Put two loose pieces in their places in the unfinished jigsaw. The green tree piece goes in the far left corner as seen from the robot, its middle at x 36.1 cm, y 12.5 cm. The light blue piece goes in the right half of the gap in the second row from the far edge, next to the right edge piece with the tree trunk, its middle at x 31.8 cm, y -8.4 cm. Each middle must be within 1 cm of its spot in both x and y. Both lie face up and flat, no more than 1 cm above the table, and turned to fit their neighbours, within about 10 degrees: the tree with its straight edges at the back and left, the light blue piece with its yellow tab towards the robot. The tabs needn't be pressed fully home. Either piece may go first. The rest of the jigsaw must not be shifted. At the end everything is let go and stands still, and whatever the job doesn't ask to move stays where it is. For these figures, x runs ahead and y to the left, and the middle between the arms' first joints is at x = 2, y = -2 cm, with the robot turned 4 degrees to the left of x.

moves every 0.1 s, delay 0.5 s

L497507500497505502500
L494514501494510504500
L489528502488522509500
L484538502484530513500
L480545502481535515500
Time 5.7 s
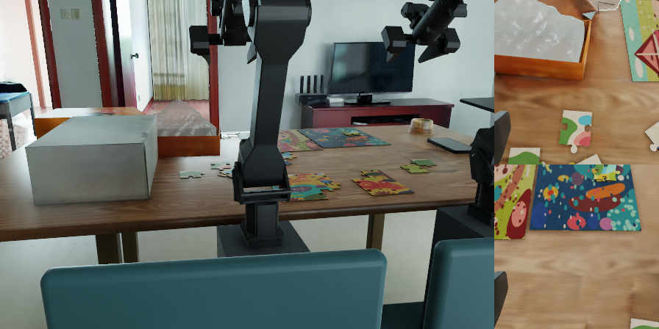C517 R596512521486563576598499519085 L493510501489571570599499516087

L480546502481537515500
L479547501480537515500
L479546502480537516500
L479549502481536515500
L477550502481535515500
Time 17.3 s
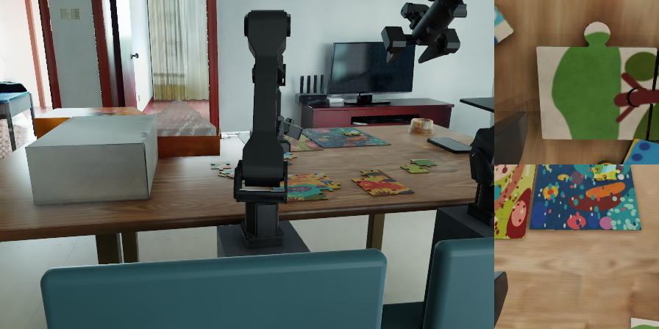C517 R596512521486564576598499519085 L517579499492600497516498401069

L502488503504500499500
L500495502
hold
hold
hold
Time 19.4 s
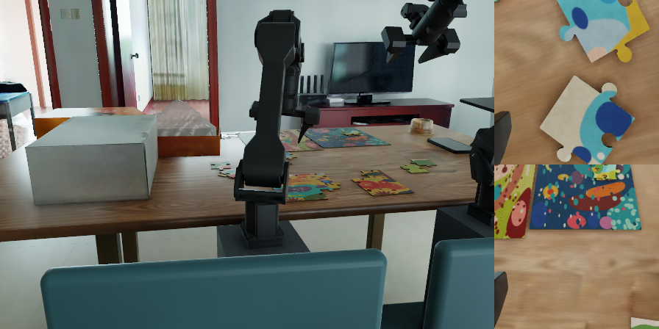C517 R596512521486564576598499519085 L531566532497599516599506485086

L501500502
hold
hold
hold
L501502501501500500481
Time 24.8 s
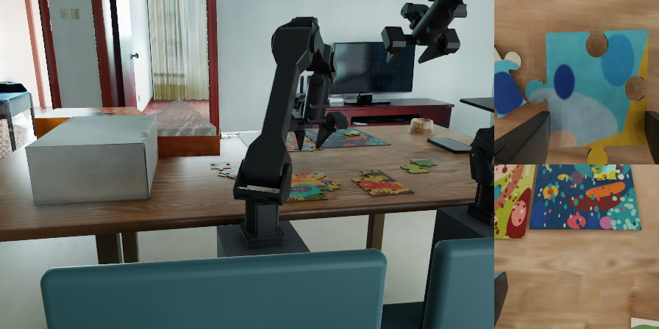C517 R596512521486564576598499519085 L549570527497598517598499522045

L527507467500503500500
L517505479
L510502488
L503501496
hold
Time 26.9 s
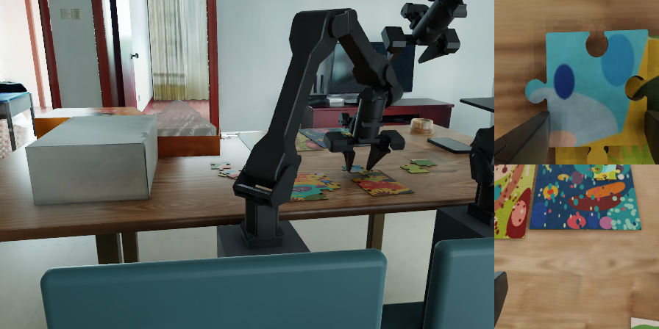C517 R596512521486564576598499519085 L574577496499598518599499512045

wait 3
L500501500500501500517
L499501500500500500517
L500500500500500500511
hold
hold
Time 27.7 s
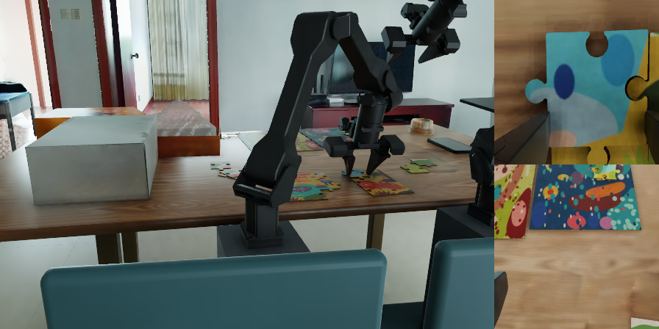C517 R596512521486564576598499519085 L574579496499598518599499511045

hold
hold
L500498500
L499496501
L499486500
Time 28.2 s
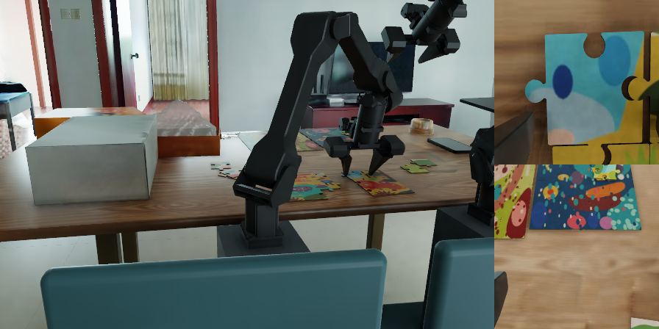C517 R596512521486564576598499519085 L574579496499598518599499511062

L499478499
L492468497498501497500
L485464494496501495500
L476463491493501493500
L472464489492502492500
L477473492494502493500
L485482493496501495500
L493492497
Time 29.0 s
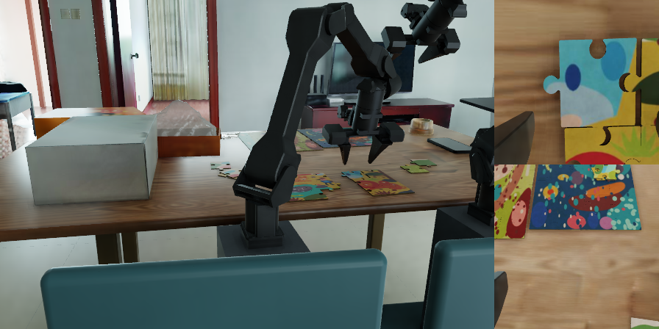C517 R596512521486564576598499519085 L572569496501599516599497511062

L498498499
hold
hold
hold
hold
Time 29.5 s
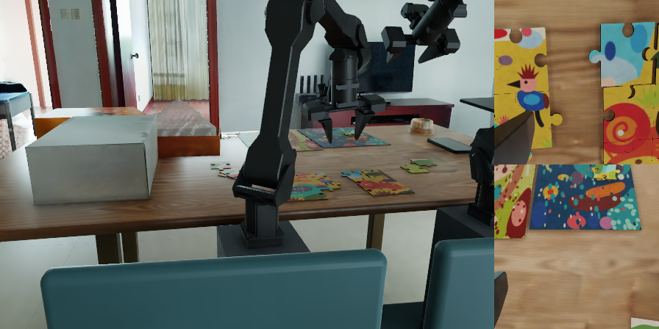C517 R596512521486564576598499519085 L562556493512599506599487511062

hold
hold
hold
hold
hold
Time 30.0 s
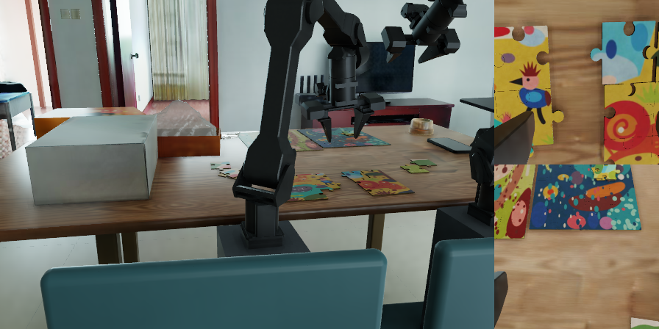C517 R596512521486564576598499519085 L561555492512599506599487511062

hold
hold
hold
hold
hold
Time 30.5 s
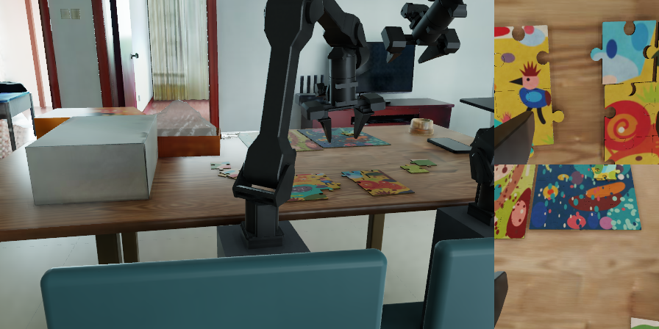C517 R596512521486564576598499519085 L561555492512599506599487511062

done
